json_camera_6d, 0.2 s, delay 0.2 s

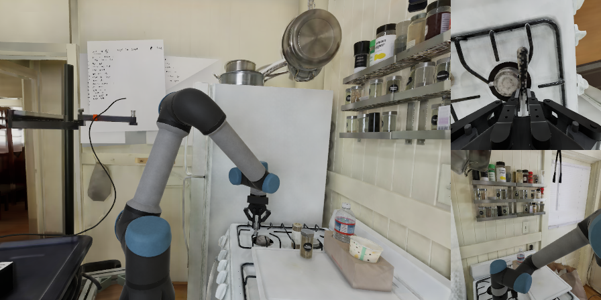R 145 355 1026, -5 100 8, -98 -6 16, 10. Camera 495, 5 -100 -8
{"arm": {"position": [0.145, 0.355, 1.026], "rotation": [-0.168, 0.072, -0.983, -0.985, -0.060, 0.164], "gripper": 0.010}}

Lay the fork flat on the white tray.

{"arm": {"position": [0.146, 0.338, 1.024], "rotation": [-0.170, 0.069, -0.983, -0.984, -0.065, 0.165], "gripper": 0.000}}
